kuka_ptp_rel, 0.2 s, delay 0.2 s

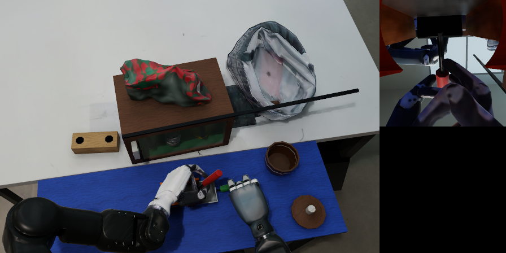R joints -2 -6 17 -13 -100 2 4, 429 -114 29, 50 51 -70, 62 36 70, 15, tips -74 91 151, -80 131 160, -83 101 130, -110 121 131, -97 103 84. L joints -74 30 -105 -17 -69 11 64, 424 -40 100, 4 -99 -10, 100 3 5, 16, tips 65 100 153, 69 141 158, 74 111 130, 101 133 132, 88 112 84. Camera 140 38 957, 46 -5 -89, -11 -99 0

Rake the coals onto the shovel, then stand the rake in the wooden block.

R: GRIP(0.0)
L: PTP_REL {A1 -1.38, A2 0.29, A3 -0.23, A4 -0.96, A5 -1.25, A6 -0.25, A7 0.47}
L: GRIP(0.0)
